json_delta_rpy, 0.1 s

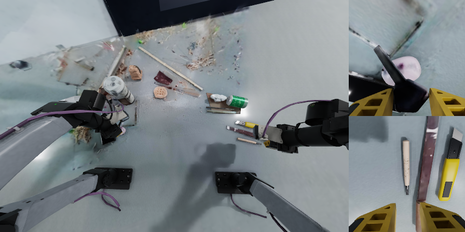R 191 -409 122, -1 1 -100, 98 -22 -2, 21. L 230 297 75, -4 -1 -100, -68 -74 4, 35. Camera 160 -15 571, 28 3 -96, 3 -100 -2

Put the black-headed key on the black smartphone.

{"right": {"grip": 0.22}, "left": {"position": {"x": 0.8, "y": 9.6, "z": -0.9}, "rotation": {"roll": 0.2, "pitch": 0.0, "yaw": 1.4}, "grip": 0.33}}
